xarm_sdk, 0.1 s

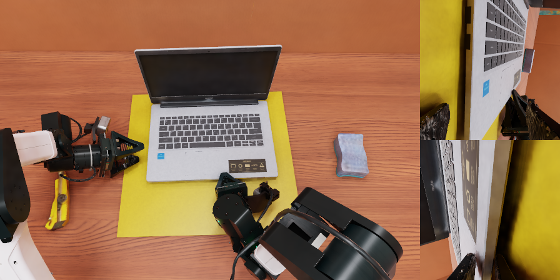R 330 -27 21, 87 20 -45, -44 -9 -89, 13. L 388 192 46, 27 -89 -38, 12 -36 93, 64. Camera 52 1 753, 47 1 -88, 1 -100 -1
right.set_servo_cartesian([330.0, -27.1, 21.0, -116.7, 0.6, -77.2])
right.set_gripper_position(113)
left.set_servo_cartesian([388.0, 191.8, 45.6, 112.1, 0.6, 17.2])
left.set_gripper_position(563)

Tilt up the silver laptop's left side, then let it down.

right.set_servo_cartesian([342.4, -26.7, 68.6, -111.0, 3.0, -79.2])
right.set_gripper_position(0)
left.set_servo_cartesian([388.1, 190.3, 44.7, 112.2, 0.9, 16.8])
left.set_gripper_position(573)
